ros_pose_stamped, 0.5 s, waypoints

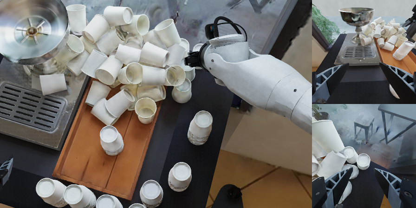R 611 -144 93, 50 6 -87, 13 -99 0, 55. L 352 398 152, 74 -32 -59, -39 -92 2, 80. Camera 114 24 1061, 36 -2 -93, -6 -100 0
right_pose: {position: {x: 0.6114, y: -0.1439, z: 0.0926}, orientation: {x: -0.964, y: -0.062, z: -0.259, w: 0.015}}
right_gripper: {position: 0.0545}
left_pose: {position: {x: 0.3520, y: 0.3976, z: 0.1525}, orientation: {x: 0.875, y: -0.173, z: 0.442, w: 0.098}}
left_gripper: {position: 0.0796}

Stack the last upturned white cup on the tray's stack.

right_pose: {position: {x: 0.6465, y: -0.1392, z: 0.0538}, orientation: {x: -0.964, y: -0.060, z: -0.257, w: 0.014}}
right_gripper: {position: 0.0551}
